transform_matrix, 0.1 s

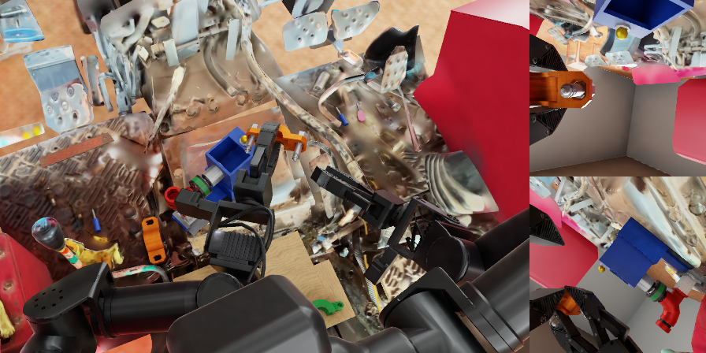R 373 -268 273, 87 48 -15, -19 60 78, 50. L 466 -201 321, 79 -61 -12, 17 2 99, 38. Camera 7 4 1167, 41 -16 -90, -38 -93 0
right matrix: -0.461 -0.195 0.866 0.373 0.646 0.596 0.478 -0.268 -0.609 0.779 -0.149 0.273; gripper: 0.050
left matrix: 0.596 0.169 0.785 0.466 0.794 0.023 -0.607 -0.201 -0.121 0.985 -0.121 0.321; gripper: 0.038

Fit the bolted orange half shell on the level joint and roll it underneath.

right matrix: -0.476 -0.131 0.869 0.379 0.731 0.491 0.474 -0.269 -0.489 0.861 -0.138 0.294
left matrix: 0.595 0.172 0.785 0.465 0.795 0.021 -0.607 -0.200 -0.121 0.985 -0.124 0.320; gripper: 0.000
